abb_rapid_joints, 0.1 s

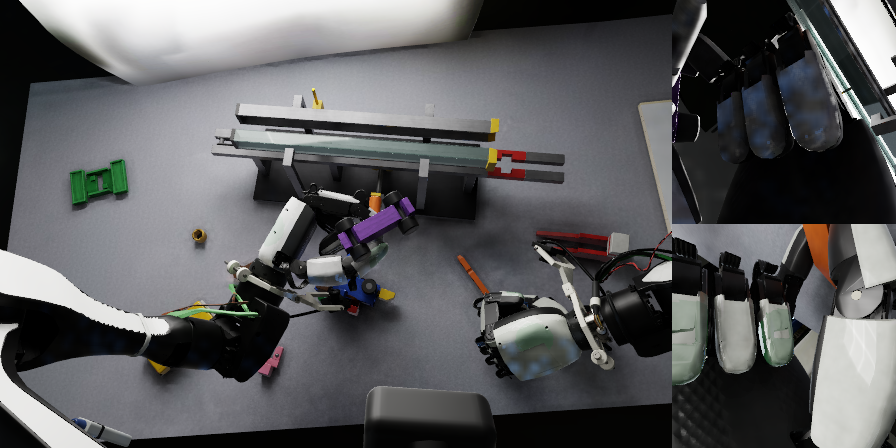R joints -62 -56 60 -79 59 -81, 265 -114 19, -2 -1 -100, 58 -81 0, 14, tips 48 92 67, 50 53 72, 23 76 8, 36 74 -7, 49 74 -22. L joints 64 -66 47 -21 -83 4, 322 53 190, 4 -86 50, 100 5 0, 10, tips 27 -96 61, 26 -60 64, 13 -81 3, 28 -79 -10, 44 -78 -23. Camera 142 22 852, 28 12 -95, 7 -99 -11
T_ROB_R: MoveAbsJ [-61.9,-56.1,59.9,-78.9,59.3,-81.3], vmax, fine, tool0;
T_ROB_R: g_MoveTo 13.9;
T_ROB_R: Set_thumb [48.4,92.0,66.7];
T_ROB_R: Set_index [49.7,53.2,71.6];
T_ROB_R: Set_middle [23.2,75.7,8.3];
T_ROB_R: Set_ring [35.7,74.4,-7.2];
T_ROB_R: Set_little [48.9,74.5,-22.2];
T_ROB_L: MoveAbsJ [63.6,-66.3,47.2,-20.9,-83.0,3.9], vmax, fine, tool0;
T_ROB_L: g_MoveTo 9.8;
T_ROB_L: Set_thumb [27.1,-96.4,61.3];
T_ROB_L: Set_index [25.8,-59.6,64.0];
T_ROB_L: Set_middle [12.8,-80.7,2.5];
T_ROB_L: Set_ring [28.3,-79.3,-10.2];
T_ROB_L: Set_little [44.1,-78.0,-23.0];

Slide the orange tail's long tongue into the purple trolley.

T_ROB_R: MoveAbsJ [-59.3,-50.7,56.1,-79.4,60.3,-79.9], vmax, fine, tool0;
T_ROB_R: g_MoveTo 0.0;
T_ROB_R: Set_thumb [48.4,92.2,66.7];
T_ROB_R: Set_index [49.7,53.1,71.7];
T_ROB_L: g_MoveTo 0.0;
T_ROB_L: Set_thumb [27.2,-96.8,61.3];
T_ROB_L: Set_index [25.8,-59.7,63.9];
T_ROB_L: Set_ring [28.4,-79.3,-10.2];
